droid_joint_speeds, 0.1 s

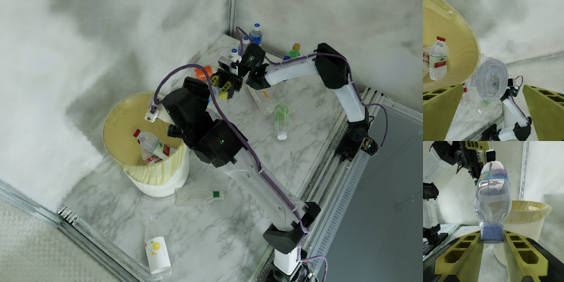R joints 20 127 92 58 -70 24, 467 4 294, 3 99 14, 100 -2 -2, 28. L joints -5 104 130 -57 29 -45, 453 172 430, 68 -57 -45, 0 -62 78, 92. Camera 128 518 1029, 29 -42 -86, -83 -56 -1

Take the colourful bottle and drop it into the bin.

[0.00, 0.02, 0.02, -0.05, 0.00, -0.01, 0.76, -0.07, 0.07, 0.02, 0.05, -0.04, -0.04, 0.00]
